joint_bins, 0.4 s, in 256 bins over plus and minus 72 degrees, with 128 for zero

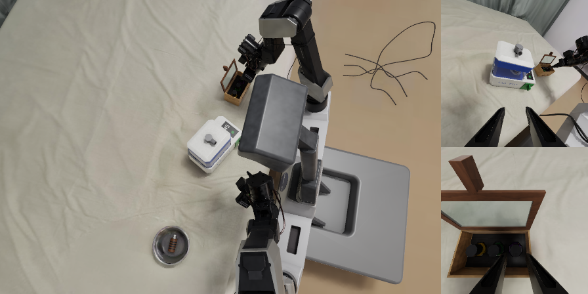R joints -20 102 -18 -33 8 -4, 263 -413 89, 35 -7 -94, -21 -98 0, 25. L joints -71 91 -27 -25 24 -34, 165 42 214, 38 -54 -75, -43 -82 37, 30. Camera 207 206 1051, 7 -28 -96, -97 -26 0

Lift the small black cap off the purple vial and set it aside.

130 141 126 117 127 129 70 128 128 128 128 128 128 80
